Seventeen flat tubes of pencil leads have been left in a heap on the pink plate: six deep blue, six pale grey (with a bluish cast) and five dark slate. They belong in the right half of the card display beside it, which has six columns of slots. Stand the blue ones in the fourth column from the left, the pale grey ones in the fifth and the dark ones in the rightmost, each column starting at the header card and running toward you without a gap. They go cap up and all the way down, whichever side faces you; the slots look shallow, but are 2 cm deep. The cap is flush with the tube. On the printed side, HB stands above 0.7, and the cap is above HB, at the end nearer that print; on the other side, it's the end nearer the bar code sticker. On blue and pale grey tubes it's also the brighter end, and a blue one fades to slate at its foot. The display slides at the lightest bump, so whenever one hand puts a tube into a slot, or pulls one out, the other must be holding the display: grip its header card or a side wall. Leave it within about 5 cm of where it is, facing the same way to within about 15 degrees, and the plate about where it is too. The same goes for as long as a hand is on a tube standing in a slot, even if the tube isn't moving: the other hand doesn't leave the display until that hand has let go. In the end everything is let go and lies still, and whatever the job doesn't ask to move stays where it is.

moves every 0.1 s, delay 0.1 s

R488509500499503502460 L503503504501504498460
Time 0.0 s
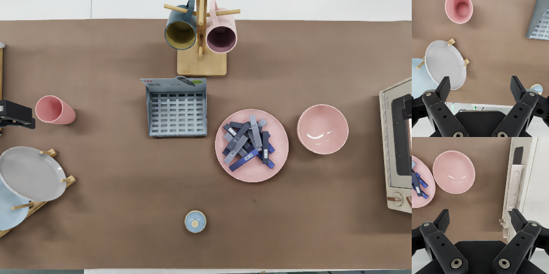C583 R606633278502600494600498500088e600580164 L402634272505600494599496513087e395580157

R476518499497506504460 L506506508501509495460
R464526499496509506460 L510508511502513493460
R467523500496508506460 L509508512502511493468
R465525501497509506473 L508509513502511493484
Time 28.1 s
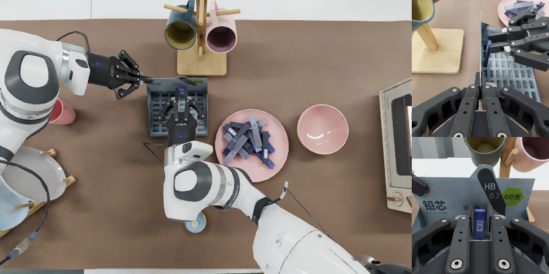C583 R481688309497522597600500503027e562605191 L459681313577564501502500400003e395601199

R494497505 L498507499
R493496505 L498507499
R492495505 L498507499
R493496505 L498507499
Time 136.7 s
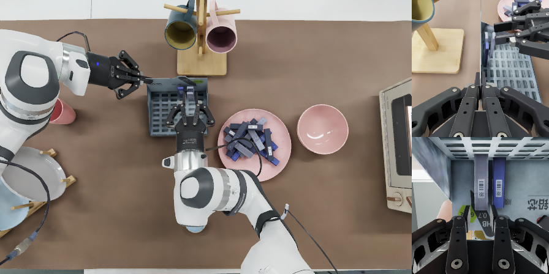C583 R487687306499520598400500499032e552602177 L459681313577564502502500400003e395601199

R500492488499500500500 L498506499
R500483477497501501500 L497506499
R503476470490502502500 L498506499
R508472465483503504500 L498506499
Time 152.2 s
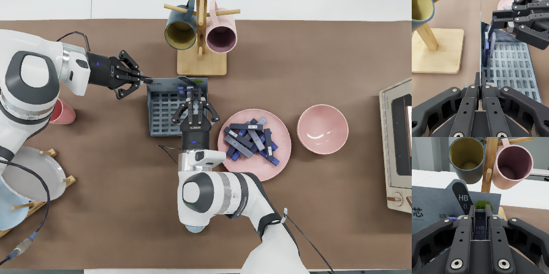C583 R491682307500508600600491501018e552602175 L459681313577564502502500400003e395601199

R504502503 L497506499
R503502501 L497506499
R502502500 L497506499
R501501499 L497506499
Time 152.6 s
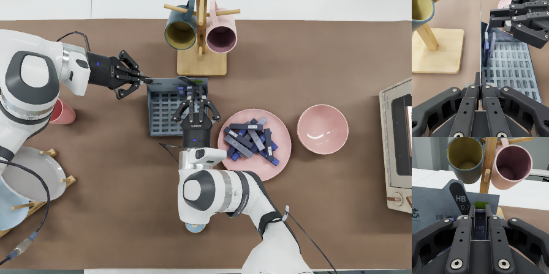C583 R492682308501509600599490500018e553602176 L459681313577564502502500400003e395601199

L497506499
L497506499
L497506499
L497506499
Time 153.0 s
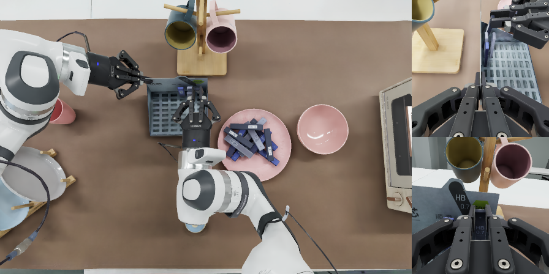C583 R492682308502510599599490499018e553602176 L459681313577564502502500400003e395601199

L498506499
R501503499 L497506499
R501507499 L497506499
R501509499 L497506499
R501512499 L497506499
R501511499 L498506499
R501508499 L497506499
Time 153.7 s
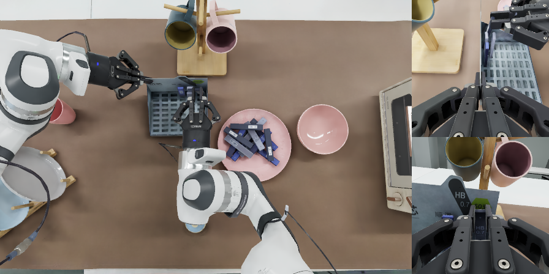C583 R492683308502510599599490499018e552602176 L459681313577564502502500400003e395601199

R501508499 L497506499
R501507498 L497506499
R501507496 L497506499
R501507494 L497506499
R501506492 L497506499
R501506489 L497506499
R500506490500499502490 L497506499
R499506491500499504490 L497506499
R499506492500499506490 L497506499
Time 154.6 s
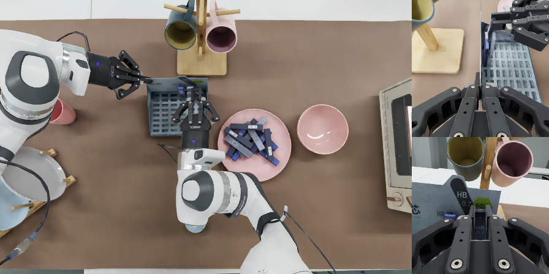C583 R492683308502510599599490499018e552602176 L459681313577564502502500400003e395601199

R497507493500499508490 L497506499
R499507493500499508490 L497506499
R499507493500498507490 L497506499
R501508493500498506490 L497506499
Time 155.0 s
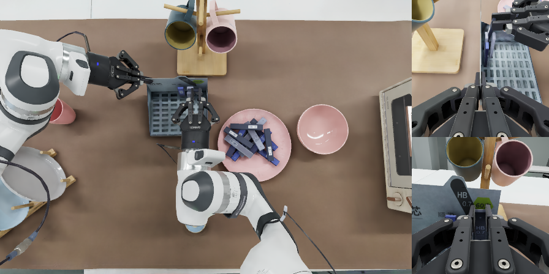C583 R492683308502510599600493499018e552602176 L459681313577564502502500400003e395601199

R504509494500498505490 L497506499
R506509494500498505490 L497506499
R507510494499497505490 L497506499
R507510494499497504490 L497506499
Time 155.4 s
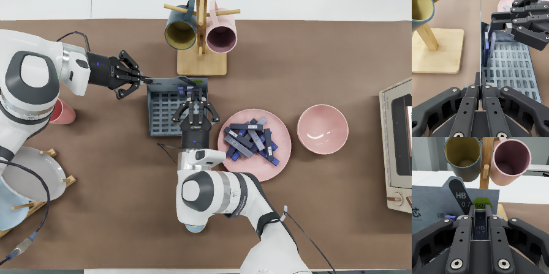C583 R492683308502510600600495498018e552602176 L459681313577564502502500400003e395601199

R507510495498497504490 L497506499
R507510495498497504490 L497506499
R507510496497497503490 L497506499
R506510496497497503490e510494504 L497506499
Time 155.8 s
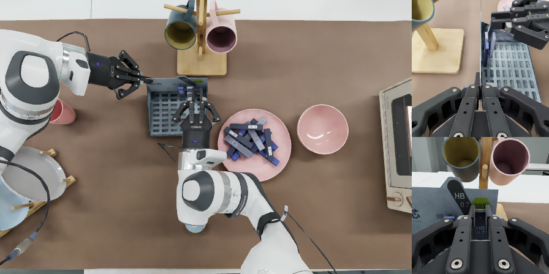C583 R492683308502510599600497498018e553602177 L459681313577564502502500400003e395601199

R506510496497497503490e510494504 L497506499
R506510495498497502490 L497506499
R505510495498496501490 L497506499
R505510494499497501490 L497506499
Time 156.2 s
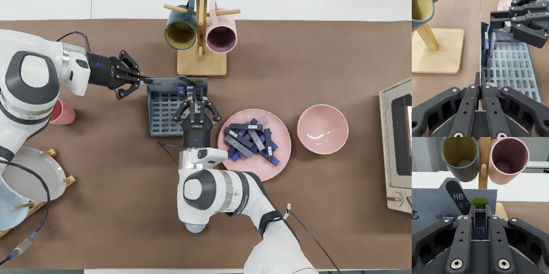C583 R493683308502511599600498498018e554601177 L459681313577564502502500400003e395601199

R505510494499497501490 L497506499
R505510495498498501490 L497506499
R504510495 L497506499
R504510495 L497506499
